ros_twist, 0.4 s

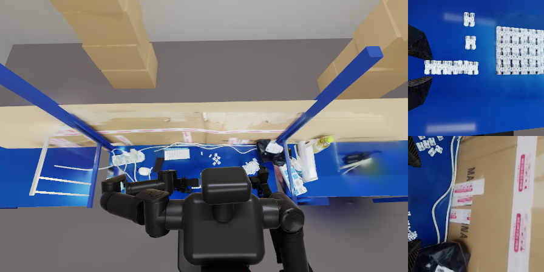R 263 -221 183, 80 13 -59, 15 -99 -1, 95. L 157 142 20, 0 -34 -94, -100 0 0, 25. Camera 15 55 1390, 34 0 -94, -2 -100 -1

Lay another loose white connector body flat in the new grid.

right_twist: {linear: {x: 0.000, y: 0.000, z: 0.000}, angular: {x: 0.00, y: 0.00, z: 0.00}}
right_gripper: {position: 0.095}
left_twist: {linear: {x: 0.073, y: -0.026, z: 0.058}, angular: {x: 0.00, y: 0.00, z: 0.32}}
left_gripper: {position: 0.024}
